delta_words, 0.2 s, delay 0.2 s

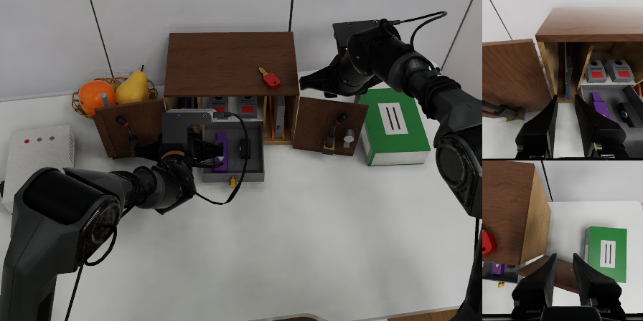R 182 710 647, -6 90 43, 99 1 13, 28. L -116 791 602, -2 50 87, 100 1 2, 28. Camera 869, 0 83 56, 100 0 0

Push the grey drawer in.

R right 0 tipaway 0 L right 52 down 11 near 109 tipaway 1 open 1
